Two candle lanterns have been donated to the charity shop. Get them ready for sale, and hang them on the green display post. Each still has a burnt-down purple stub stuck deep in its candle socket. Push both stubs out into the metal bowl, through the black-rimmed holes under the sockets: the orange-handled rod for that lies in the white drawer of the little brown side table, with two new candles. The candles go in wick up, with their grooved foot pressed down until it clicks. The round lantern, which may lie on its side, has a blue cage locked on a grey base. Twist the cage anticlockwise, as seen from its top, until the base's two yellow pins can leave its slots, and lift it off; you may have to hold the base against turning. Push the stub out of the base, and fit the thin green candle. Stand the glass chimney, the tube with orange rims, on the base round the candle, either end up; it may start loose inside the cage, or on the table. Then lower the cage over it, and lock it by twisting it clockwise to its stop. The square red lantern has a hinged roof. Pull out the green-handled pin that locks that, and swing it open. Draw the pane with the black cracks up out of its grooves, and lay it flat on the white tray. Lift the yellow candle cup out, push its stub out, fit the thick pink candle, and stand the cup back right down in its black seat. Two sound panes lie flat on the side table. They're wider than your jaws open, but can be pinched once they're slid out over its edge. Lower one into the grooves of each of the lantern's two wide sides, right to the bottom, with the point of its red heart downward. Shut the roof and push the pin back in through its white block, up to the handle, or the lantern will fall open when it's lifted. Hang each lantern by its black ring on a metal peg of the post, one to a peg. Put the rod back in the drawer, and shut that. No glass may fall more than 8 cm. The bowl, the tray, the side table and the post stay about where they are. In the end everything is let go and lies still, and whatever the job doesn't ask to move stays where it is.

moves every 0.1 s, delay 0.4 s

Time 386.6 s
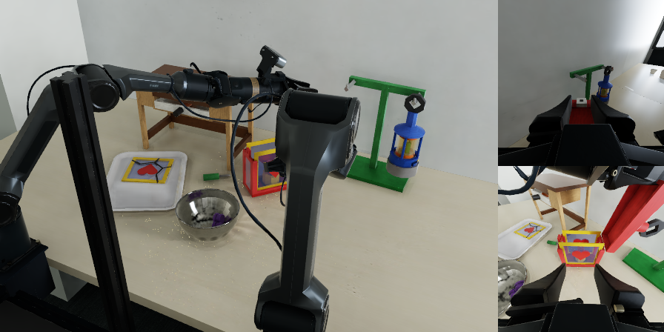C534 R519651477470553579594500535049 L535622507591517537537500407030

hold
L486498496
L473496492
L462498488
L459500487
L459504486
L459507487
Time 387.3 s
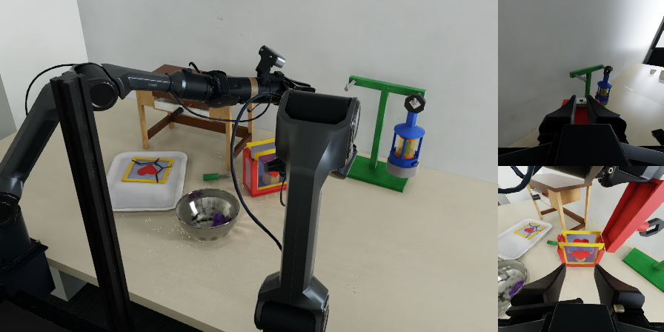C534 R519651477470553579594500535049 L533622506591517537537500407018

L461512487
L462516488
L465520488
L466524489
L469528491
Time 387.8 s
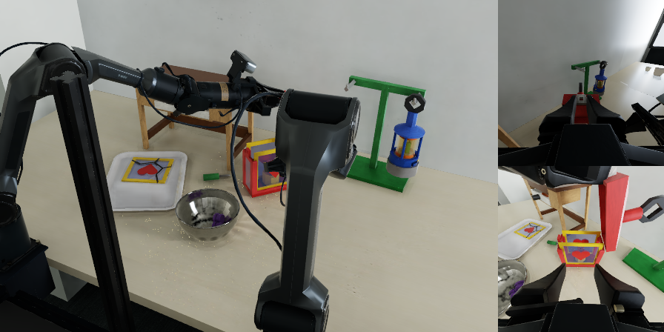C534 R519651477470553579594500535049 L517623500591518536537500407018

L472531492
L476534494
L479535495502499499500
L486527497
L489526499
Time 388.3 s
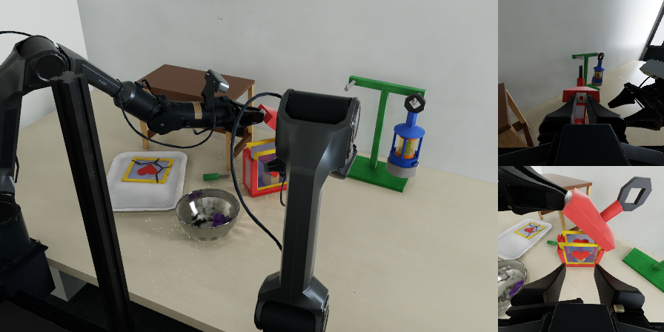C534 R519651477470553579594500535049 L504633495592518536536499407018

L492525500
L492526500
L492526500
L494522500
L495517501
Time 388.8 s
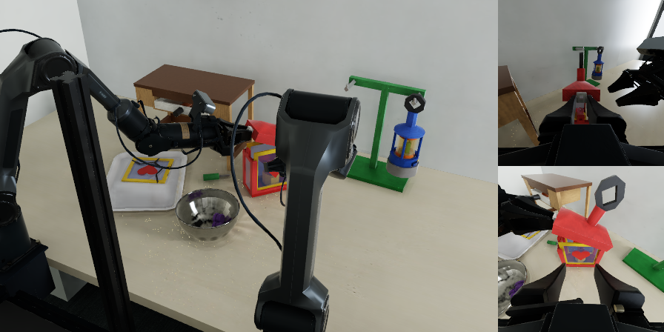C534 R519651477470553579594500535049 L498643493592514536536500407018

L496514501
L496514501
L495514501
L495514501
L496510501
